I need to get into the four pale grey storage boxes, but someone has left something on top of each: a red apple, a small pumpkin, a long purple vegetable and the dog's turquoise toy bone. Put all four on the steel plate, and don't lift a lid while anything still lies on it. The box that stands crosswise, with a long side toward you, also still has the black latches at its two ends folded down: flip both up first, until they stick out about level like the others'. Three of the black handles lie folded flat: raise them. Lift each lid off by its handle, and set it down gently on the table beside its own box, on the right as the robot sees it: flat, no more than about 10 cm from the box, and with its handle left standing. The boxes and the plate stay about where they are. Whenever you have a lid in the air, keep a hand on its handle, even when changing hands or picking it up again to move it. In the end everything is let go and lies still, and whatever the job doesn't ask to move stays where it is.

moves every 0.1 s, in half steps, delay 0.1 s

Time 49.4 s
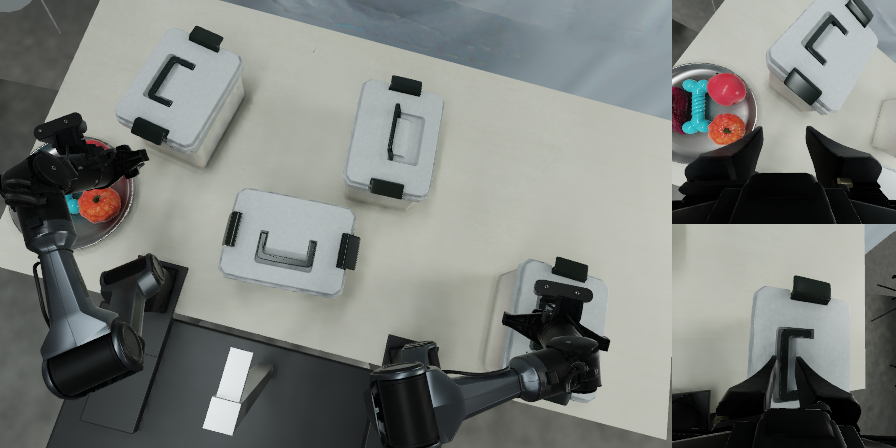C576 R614705255533590528593474474022 L423700325515587547593472522054

L656490436531540463500
L647498431513542458500
L640508424493544455500
L611522431479536463500
L588532438474528471500
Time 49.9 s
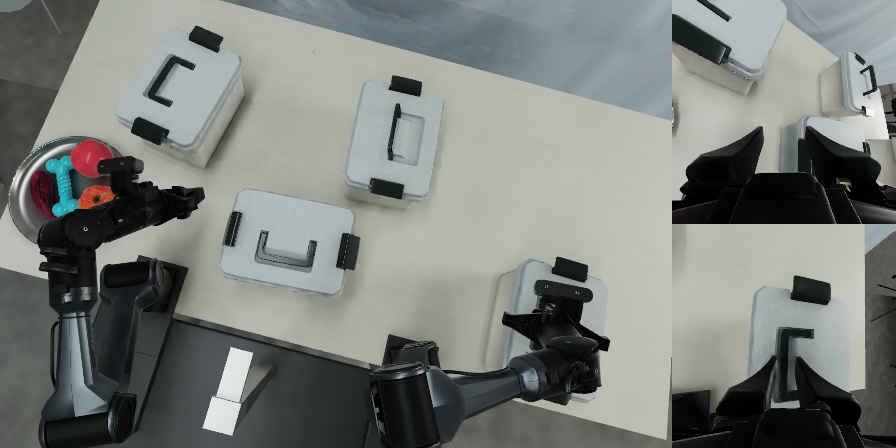C576 R614705255533590528593474474022 L455699309553572545583446489053

L557540468481516481500
L538546496490508486500
L521532509497502491500
L513516509499500494500
L508504505
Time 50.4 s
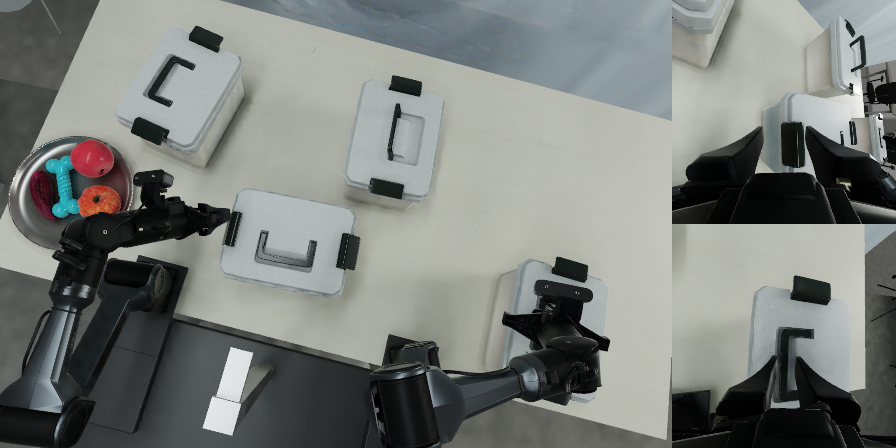C576 R614705255533590528593474474022 L462706305562571535578439486053

L505502503
L503504502
L504504500
L504502500
hold
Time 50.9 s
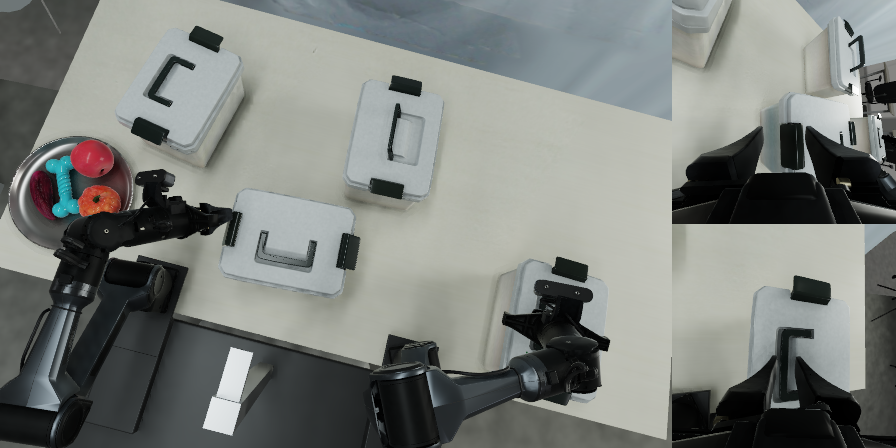C576 R614705255533590528593474474022 L463706305562570535577438487053

hold
hold
hold
L506502502499498487500
L513504501496496476500
L521508497495498468500
